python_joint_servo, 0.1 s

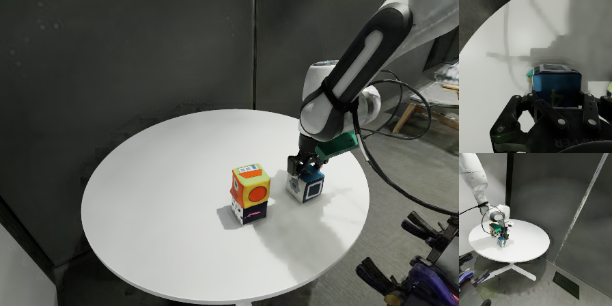R joints 13 30 -9 -127 11 157 5, 542 28 59, 0 0 -100, 16 99 0, 70. Camera 197 529 549, 69 -45 -56, -57 -82 -5
arm.servo_j([0.222, 0.516, -0.153, -2.222, 0.199, 2.742, 0.095])
arm.gripper.move(0.070)

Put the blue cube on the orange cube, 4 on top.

arm.servo_j([0.240, 0.419, -0.154, -2.233, 0.143, 2.658, 0.018])
arm.gripper.move(0.031)
